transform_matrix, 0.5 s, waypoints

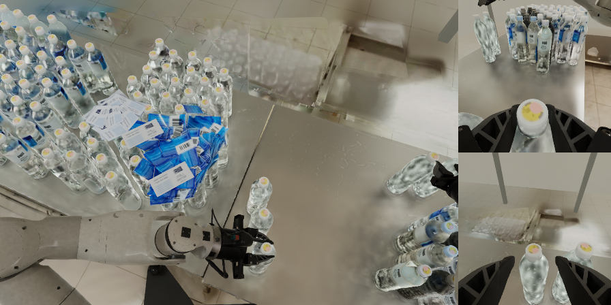R 419 -612 283, 85 -15 -50, -18 -98 0, 50. L 223 -121 227, -5 -87 -50, -100 6 0, 28. Camera 70 -3 1061, 46 -3 -89, -2 -100 2
right matrix: 0.494 -0.175 0.852 0.419 -0.091 -0.985 -0.149 -0.612 0.865 -0.004 -0.502 0.283; gripper: 0.050
left matrix: -0.026 -0.998 -0.048 0.223 -0.495 0.055 -0.867 -0.121 0.869 0.001 -0.496 0.227; gripper: 0.028

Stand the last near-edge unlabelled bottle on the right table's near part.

right matrix: 0.495 -0.175 0.851 0.419 -0.092 -0.985 -0.149 -0.612 0.864 -0.004 -0.504 0.283; gripper: 0.051
left matrix: -0.027 -0.999 -0.045 0.223 -0.505 0.053 -0.861 -0.120 0.863 -0.001 -0.506 0.225; gripper: 0.051
